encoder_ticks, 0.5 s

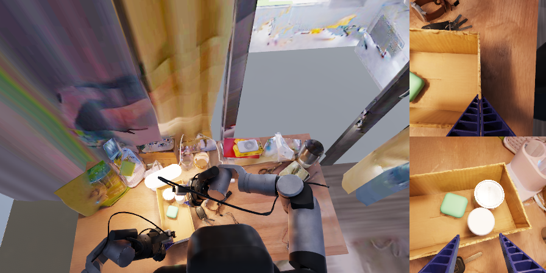R joints -83 -33 89 -82 -91 33 -118, 396 93 98, 8 60 -80, 100 -1 9, 57. L joints 9 62 -23 -125 73 47 143, 209 156 65, 14 -63 -76, -98 -22 0, 3. Camera 52 11 1235, 49 -2 -87, -8 -100 -2
1107,1671,3065,1119,1008,2421,705,57,2151,2754,1790,625,2877,2583,3671,3

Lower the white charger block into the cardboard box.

1078,1594,3119,958,1292,2423,1160,58,2151,2754,1790,625,2877,2583,3671,0
